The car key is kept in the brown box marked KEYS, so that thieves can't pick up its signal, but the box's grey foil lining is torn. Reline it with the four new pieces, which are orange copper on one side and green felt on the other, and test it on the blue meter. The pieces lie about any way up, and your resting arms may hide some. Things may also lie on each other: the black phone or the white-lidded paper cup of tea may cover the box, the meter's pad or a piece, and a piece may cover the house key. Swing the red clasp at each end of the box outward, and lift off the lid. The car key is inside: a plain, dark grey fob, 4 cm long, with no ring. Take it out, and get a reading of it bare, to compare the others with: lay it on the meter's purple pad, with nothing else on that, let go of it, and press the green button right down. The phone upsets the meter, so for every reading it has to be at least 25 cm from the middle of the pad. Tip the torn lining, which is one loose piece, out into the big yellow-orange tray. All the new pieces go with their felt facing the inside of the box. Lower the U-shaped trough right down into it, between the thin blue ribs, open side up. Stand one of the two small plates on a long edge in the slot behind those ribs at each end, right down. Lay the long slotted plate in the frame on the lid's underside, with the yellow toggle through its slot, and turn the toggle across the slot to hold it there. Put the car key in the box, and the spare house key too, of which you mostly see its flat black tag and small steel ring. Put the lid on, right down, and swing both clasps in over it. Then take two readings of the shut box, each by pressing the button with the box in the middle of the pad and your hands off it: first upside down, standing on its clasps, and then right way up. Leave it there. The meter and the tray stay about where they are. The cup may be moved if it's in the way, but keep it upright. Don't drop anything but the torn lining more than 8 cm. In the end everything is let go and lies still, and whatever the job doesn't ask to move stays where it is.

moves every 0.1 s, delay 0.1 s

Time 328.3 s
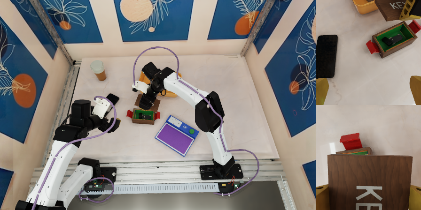C560 R477709374455589501519508598076 L443690346537569562586501449090

R488523482510490486500 L502500496497501501500
R487525487507492492500 L501502497
R500529492502496494500 L500502498
R511535494499499493500
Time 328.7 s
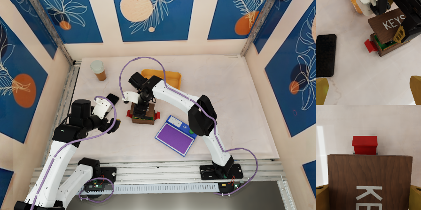C560 R470714368463593505509498600076 L443689345537570561585501448090

R515530495497500493500
R512519497498500495500
R507510500499500497500
R507508499499500497500
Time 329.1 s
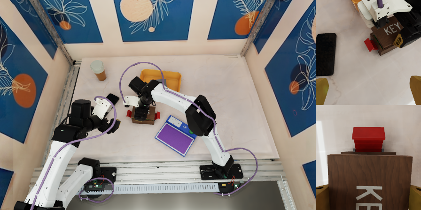C560 R472720367466594504509499600076 L443689345537570561585501448090

R508508498498500497500
R509508498498500497500
R508508498498499497500
R507506498499500497500
